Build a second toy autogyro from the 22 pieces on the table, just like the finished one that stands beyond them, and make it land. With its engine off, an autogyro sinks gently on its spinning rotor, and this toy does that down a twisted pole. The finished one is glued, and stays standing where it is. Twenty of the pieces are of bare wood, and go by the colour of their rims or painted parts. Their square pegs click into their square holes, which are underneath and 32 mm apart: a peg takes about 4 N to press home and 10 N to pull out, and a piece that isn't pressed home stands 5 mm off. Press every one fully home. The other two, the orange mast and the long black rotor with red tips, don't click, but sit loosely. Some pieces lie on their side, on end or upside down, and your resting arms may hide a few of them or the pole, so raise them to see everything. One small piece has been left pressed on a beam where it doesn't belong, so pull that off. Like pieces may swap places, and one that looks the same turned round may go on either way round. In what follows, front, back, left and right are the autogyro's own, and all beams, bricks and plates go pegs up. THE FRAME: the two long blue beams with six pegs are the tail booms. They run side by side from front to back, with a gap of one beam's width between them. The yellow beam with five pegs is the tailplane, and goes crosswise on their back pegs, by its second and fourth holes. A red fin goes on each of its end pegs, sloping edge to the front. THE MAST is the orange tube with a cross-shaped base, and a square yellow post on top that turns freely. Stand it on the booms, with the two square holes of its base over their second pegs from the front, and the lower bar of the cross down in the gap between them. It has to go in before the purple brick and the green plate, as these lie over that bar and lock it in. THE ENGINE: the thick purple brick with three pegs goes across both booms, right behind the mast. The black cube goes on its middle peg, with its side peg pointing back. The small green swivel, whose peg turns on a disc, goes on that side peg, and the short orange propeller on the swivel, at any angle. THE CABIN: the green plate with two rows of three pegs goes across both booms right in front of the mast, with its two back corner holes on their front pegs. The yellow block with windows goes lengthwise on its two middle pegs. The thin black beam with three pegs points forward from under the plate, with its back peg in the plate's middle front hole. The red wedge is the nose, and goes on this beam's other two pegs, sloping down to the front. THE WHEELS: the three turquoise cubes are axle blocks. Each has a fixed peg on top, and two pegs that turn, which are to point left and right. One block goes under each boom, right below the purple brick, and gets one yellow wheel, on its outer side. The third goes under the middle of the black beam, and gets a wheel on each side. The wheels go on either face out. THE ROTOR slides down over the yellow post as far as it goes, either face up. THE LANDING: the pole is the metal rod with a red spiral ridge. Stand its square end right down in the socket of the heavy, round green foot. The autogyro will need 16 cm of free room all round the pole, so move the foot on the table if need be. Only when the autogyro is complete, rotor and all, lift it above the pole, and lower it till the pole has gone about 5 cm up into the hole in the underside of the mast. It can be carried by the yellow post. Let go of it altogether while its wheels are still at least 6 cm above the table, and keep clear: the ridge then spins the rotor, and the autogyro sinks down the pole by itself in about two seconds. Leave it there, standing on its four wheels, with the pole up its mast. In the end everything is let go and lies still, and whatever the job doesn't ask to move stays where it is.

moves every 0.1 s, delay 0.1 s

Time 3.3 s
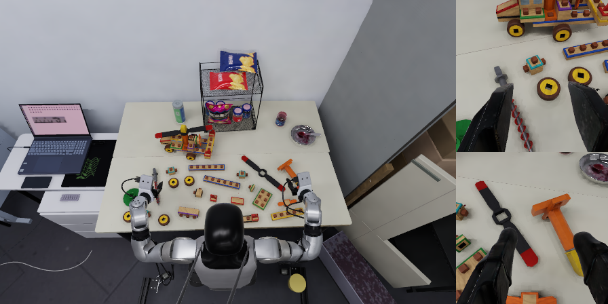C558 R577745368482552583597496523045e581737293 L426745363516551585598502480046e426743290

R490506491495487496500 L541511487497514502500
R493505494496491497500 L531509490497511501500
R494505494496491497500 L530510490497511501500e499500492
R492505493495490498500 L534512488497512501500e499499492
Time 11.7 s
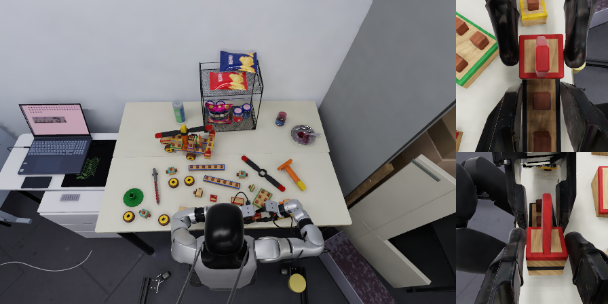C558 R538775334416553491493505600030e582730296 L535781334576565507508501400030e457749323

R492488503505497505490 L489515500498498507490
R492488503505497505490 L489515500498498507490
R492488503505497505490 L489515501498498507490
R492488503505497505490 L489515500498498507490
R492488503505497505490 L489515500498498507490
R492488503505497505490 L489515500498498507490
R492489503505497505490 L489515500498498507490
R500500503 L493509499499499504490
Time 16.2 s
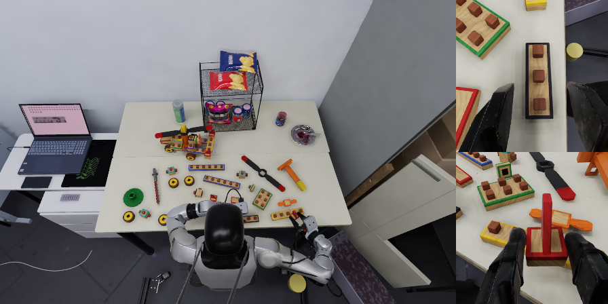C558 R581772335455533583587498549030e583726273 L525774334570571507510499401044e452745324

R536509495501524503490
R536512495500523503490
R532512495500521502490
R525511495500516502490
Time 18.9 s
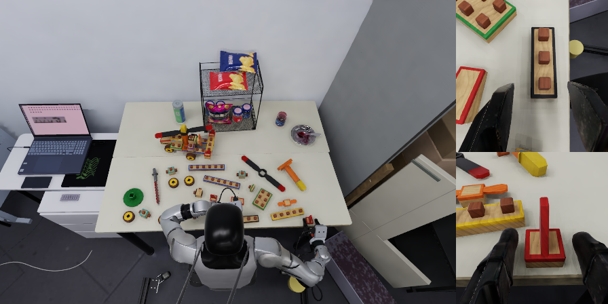C558 R601784334496529596600503504044e577739272 L518774334570571507512497401044e444743321

R500491489 L468489497499501496500
R501487489 L469491498501501497500
R493481494501496498500 L468491498503502499500
R485479497500492497500 L466491499505502502500
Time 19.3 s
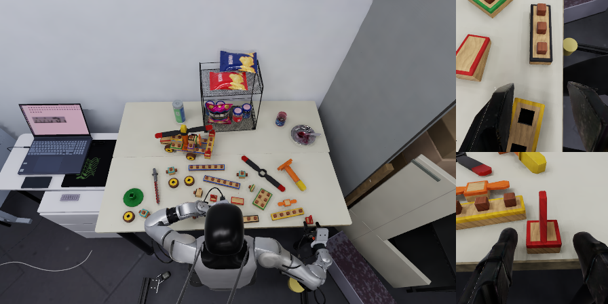C558 R601782329495531595600503504045e578735269 L505771333572570505512494401044e432737314

R480480498500490497500 L467492499506502503500
R471483505499486497500 L482495498503502501500
R464484509498483496500 L495497500
R470489508499487497500
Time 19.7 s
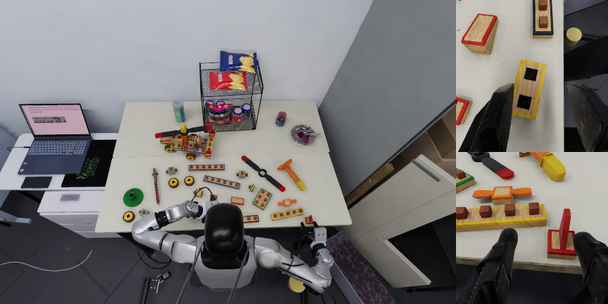C558 R595776328485534593599500516045e580727267 L495769333570571507511499401044e425730307

R469492509499486497500
R466492511498484496500 L499501501
R472494508498487497500 L499502501
R469495508498487497500 L499501501
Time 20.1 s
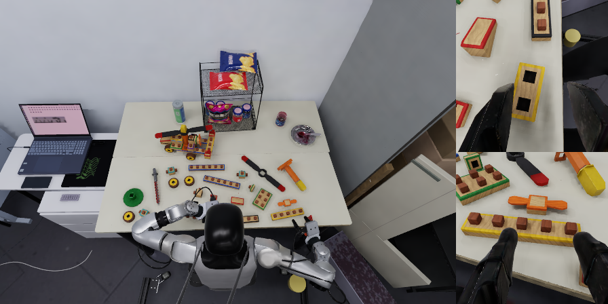C558 R584773331470538587594496534045e582720270 L495768333570571506510499400044e425730307

R466495510497485496500 L499501501
R471496508497486497500
R470498508497486497500
R467498511497485497500
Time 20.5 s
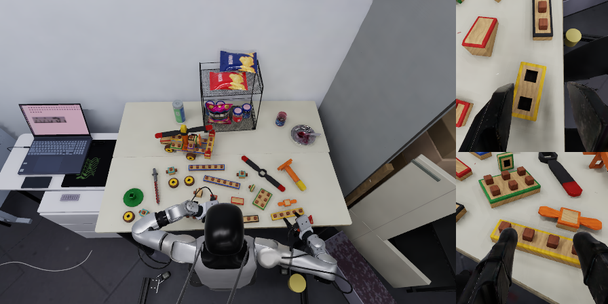C558 R574772334459543580587493549045e584715275 L495769333570571507510500401044e425730307

R471498509498487497500e502494510
R471499510498487497500
R467499512497484496500
R472499510497486497500
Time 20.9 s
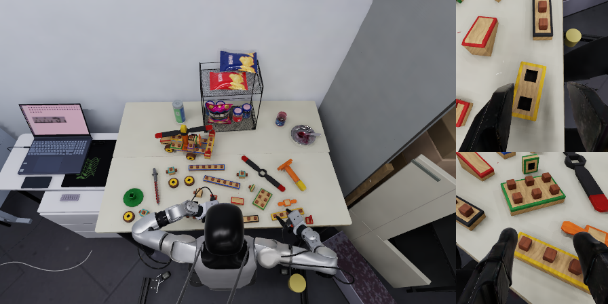C558 R565771337448548571578492562045e584713279 L495769333570571507510499401044e425730307

R471501508497487497500
R467502509496485496500
R471501508497486497500
R471503506495486496500
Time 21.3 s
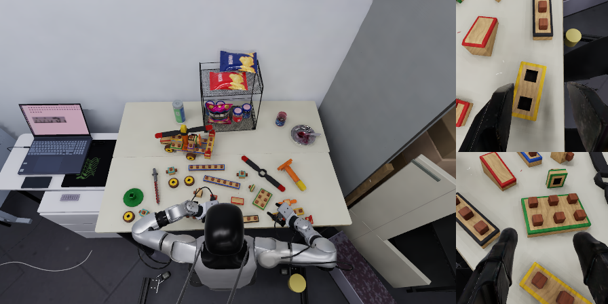C558 R554771342439552560566491575045e585713284 L495769333570571507510499401044e425730307

R467504508495484495500
R472502507496487496500
R473506505495486496500 Le499494501
R469506507494484495500 Le499494501
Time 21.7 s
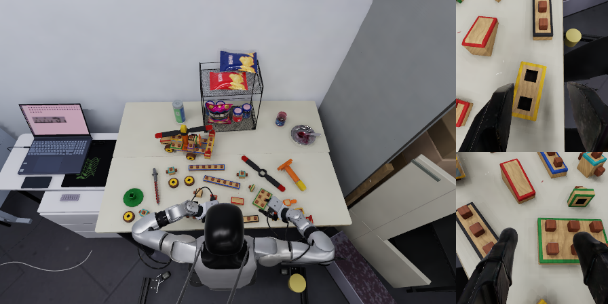C558 R544771346433557547552492585045e585717288 L495769333570571507510500401044e425730307

R473503509497486496500
R475507505495486494500 L501501498
R470507508495484494500
R475502510498487495500
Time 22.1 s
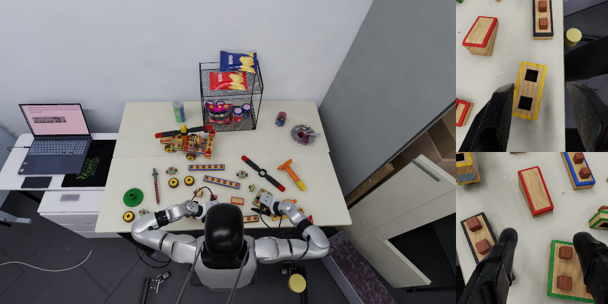C558 R534772349428561532536494593045e584724295 L495769333570571507510500401044e425729307

R479506508497488494500
R479505508497488495500
R475502512498487496500
R487502507499492496500
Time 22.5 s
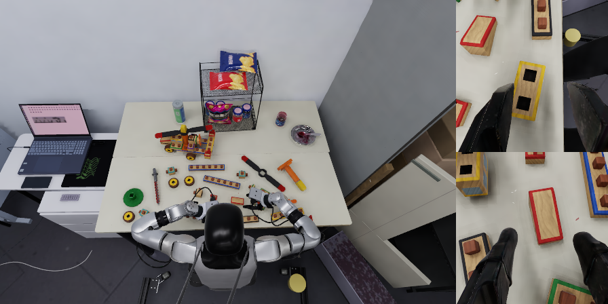C558 R524774352426565517521498598045e580731304 L495769333570571506510499401044e425729307

R489501506500493497500
R488499507501493498500
R486497509501493498500
R489497508501494498500
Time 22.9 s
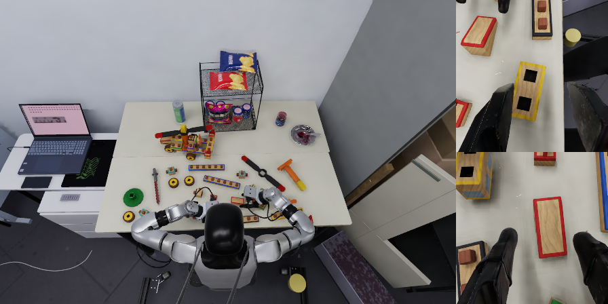C558 R520776353427568509512500599045e576733310 L495769333570571507510499401044e425729307

R490497507501495498500
R490496507502495499500
R490495507502495499500
R490495508502495499500
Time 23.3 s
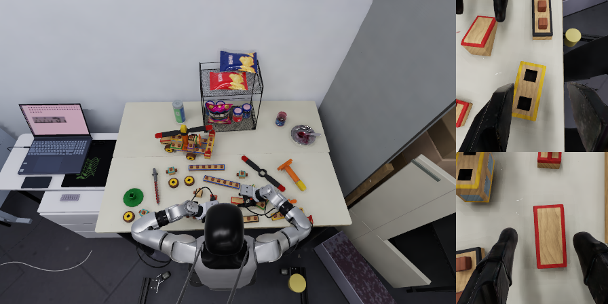C558 R517777354428570503507503600045e574734314 L495769333570571507510499401044e425729307

R491494507503496499500
R494494506503497500500
R495493505503498500500
R495492506504498501500
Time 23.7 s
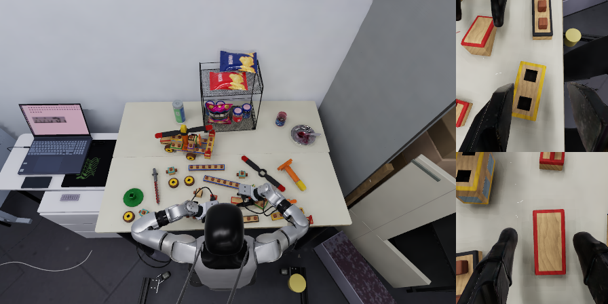C558 R516778354429571501505504600045e572735316 L495769333570571507510499401044e425729307

R495491506504498501500
R495492506504498501500
R495492505504498501500
R496493504503499501500
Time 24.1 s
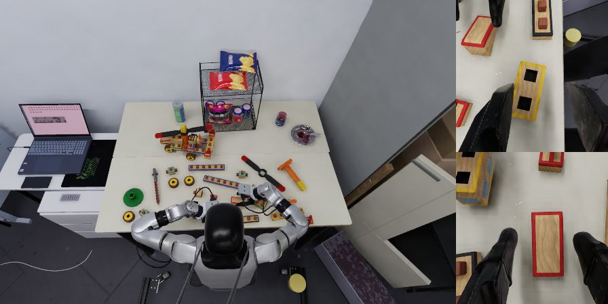C558 R516777355429571501504502600045e572735316 L495769333570571507510499401044e425729307

R498495503
R498496502
R499498501
hold
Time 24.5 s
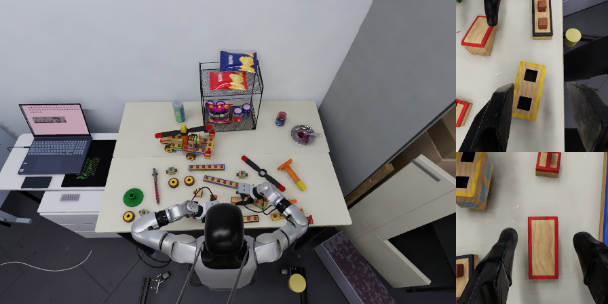C558 R515776356429570502503501600045e572734317 L495769333570571507510499401044e425729307

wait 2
R497506500
R494511500
R492517501
R492522500
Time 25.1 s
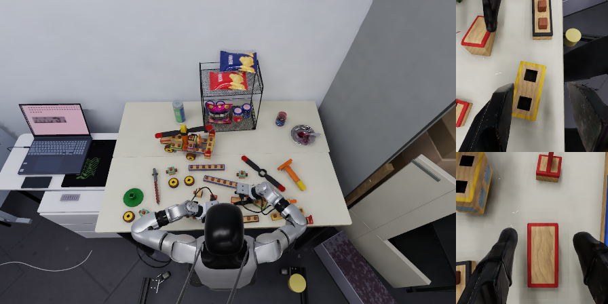C558 R513777356428569502502500600045e571736317 L495769333570571507510499401044e425729307

R493521500
R495520499
R497515499
R498512498
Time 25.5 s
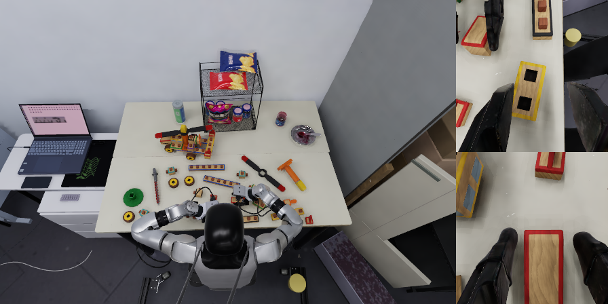C558 R510783356428569502502500600045e568739318 L495769333570571507510499401044e425729307

R500509498
R500507498
R501505498499500499460
R501504498499500499460
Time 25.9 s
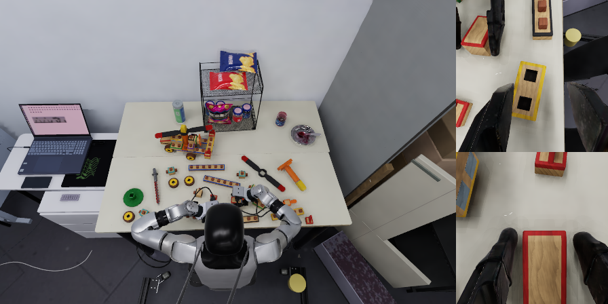C558 R509785356428570502503500600038e567740318 L495769333570571507510499401044e425729307

R501503498499500499469
R501503498499500499469
R501503498499500499469
R502493498
R503482498
R515476499499506500490
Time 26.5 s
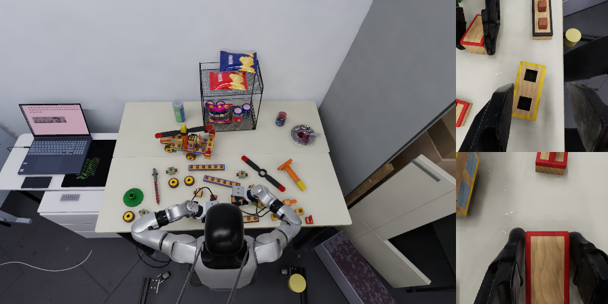C558 R510784356430571502503500600031e568739318 L495769333570571507510499401044e425729307

R524473503500512502490
R528476503501514503490
R529479504501515503490
R532480505501516503490
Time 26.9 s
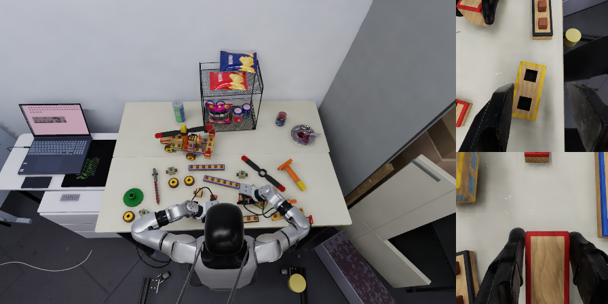C558 R519778356431572511516501599031e574734313 L495769333570571507510499401044e425729307

R529483505501514502490
R529484506502515502490
R533485506502516502490
R530487506502515502490
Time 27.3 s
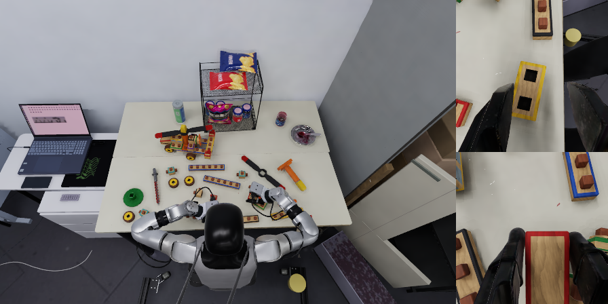C558 R531774357434572523535502594031e579730306 L495769333570571507510499401044e425729307

R530487507502515502490
R533487508503516502490
R532489507502515501490e506493484
R533490508503516502490e504494485
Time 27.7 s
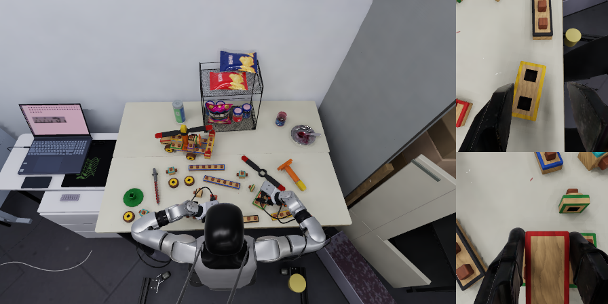C558 R543772358440572535552502585031e583725300 L495769333570571507510499401044e425729307

R537490509503517501490
R535491508502515501490
R535490509503515501490
R539493509503517500490
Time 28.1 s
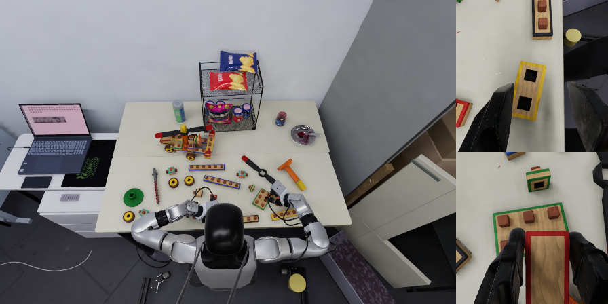C558 R554771359447572546567502574031e584723295 L495769333570571507510499401044e425729307

R535494507503516500490
R536494508503516500490
R539495508502517500490
R537496508502516500490
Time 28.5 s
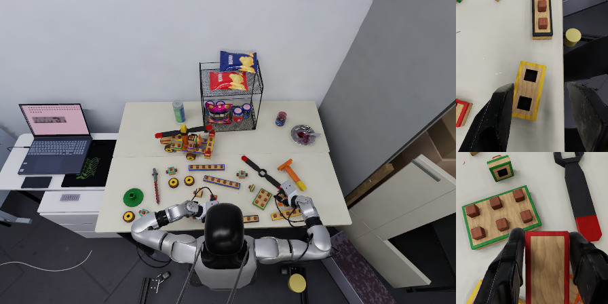C558 R566772360456571555580502561031e585722292 L495769333570571507510499401044e425729307

R538497507502516500490
R541499506502518500490
R537500505502516500490
R538502504501516500490
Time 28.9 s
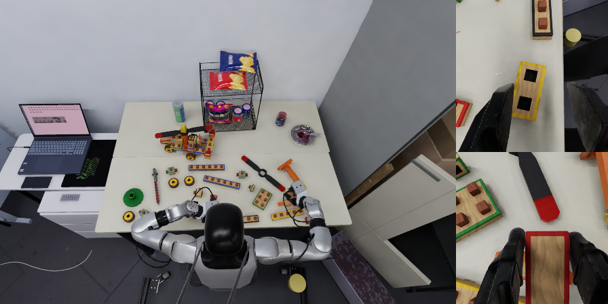C558 R578772362468571563590501544031e585722292 L495769333570571507510499401044e425729307

R541504504501517499490
R538505504501516499490
R539509502500516499490
R540510501500516499490
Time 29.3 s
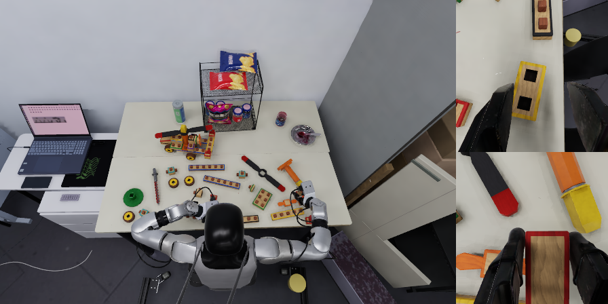C558 R590774364480570568596502527031e584725293 L495769333570571507510499401044e425729307

R539510500500516499490
R528507499500511498490
R521508499500507498490
R517510499500505498490
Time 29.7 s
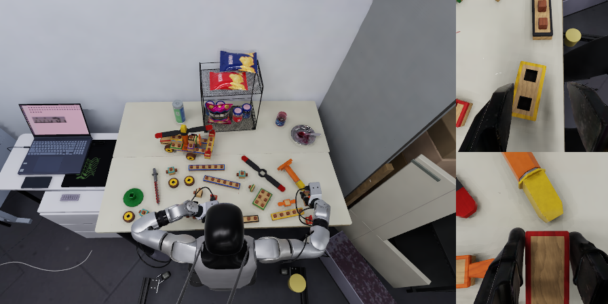C558 R600778365491570571599502511031e583729295 L495769333570571507510499401044e425729307

R516511499500505499490
R514509498500504499490
R512507498500503498490
R511506499500503498490
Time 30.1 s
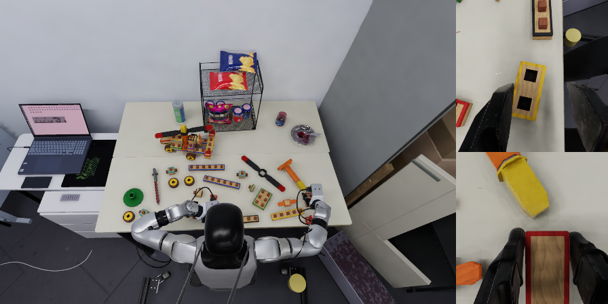C558 R603783365494570571600502506031e582732298 L495769333570571507510499401044e425729307

R509505499
R509505499500502499490
R510505498500502498490
R508504498
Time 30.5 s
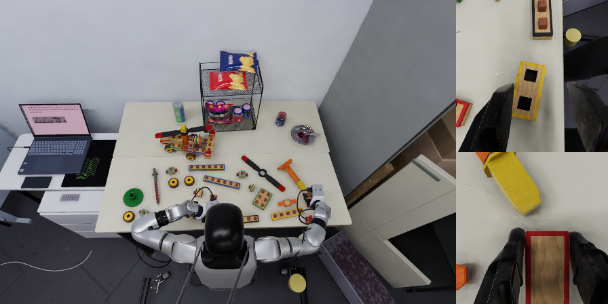C558 R605785365496570572600502504031e581733299 L495769333570571507510499401044e425729307

R506504496
R504504495
R503504495
R503504495
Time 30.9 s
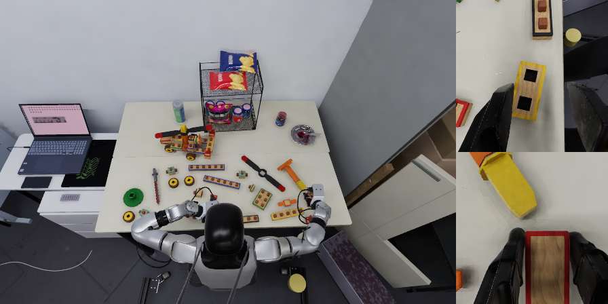C558 R606785366496569572600501504031e580734300 L495769333570571507510499401044e425729307

R504504495
R504504495
R503503496
R502503496
R502503497
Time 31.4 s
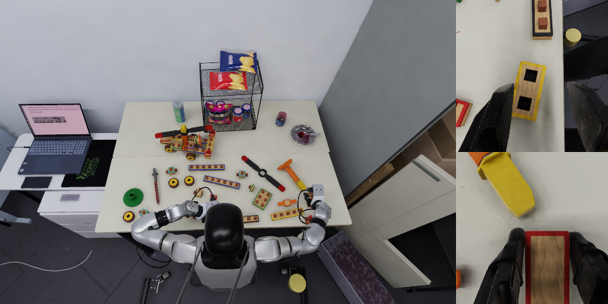C558 R606785366497569572600500504031e580734300 L495769333570571507510499401044e425729307

R501502497
R502502497
R501502498
R501502498
R501502498
R501502498
R501502498
R501502498
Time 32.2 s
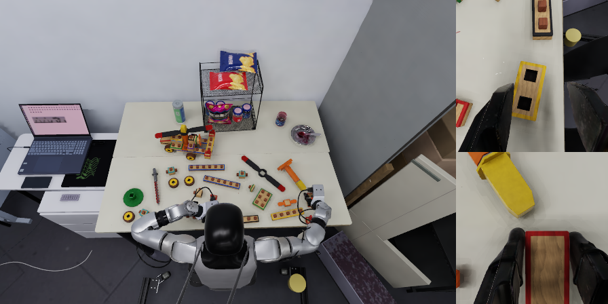C558 R606785366497569572600500504031e580734300 L495769333570571507510499401044e425729307

R501502498
R500502498
R500502498
R500502499
hold
R500502498499501500515 L494500514501504504475
R500502498499501500515 L488500527501507508475
R499501499500500501512 L485502533501507510485
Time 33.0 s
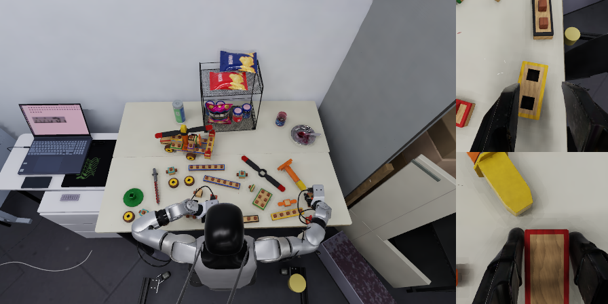C558 R607786364499571570600500502038e580734300 L494768335569572505507500400028e425729309

R496485507505498501500 L483505533499507511500
R497480503504498500500 L483505533500508511500
R497478501504498500500 L484503533501508510500
R497481504504499501500 L488503522500505506500
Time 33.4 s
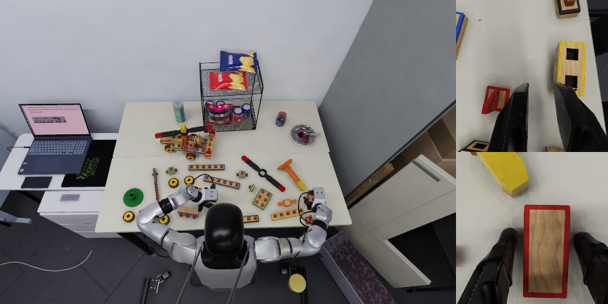C558 R607786361499573568600500502045e581733298 L490769347560580499497501400020e429727316

R497480503504499501500 L490502519500504505500
R499478501504499500500 L492501517500504505500
R499477500504499500500 L493499518502504505500
R497478503504499501500 L493500516501503504500
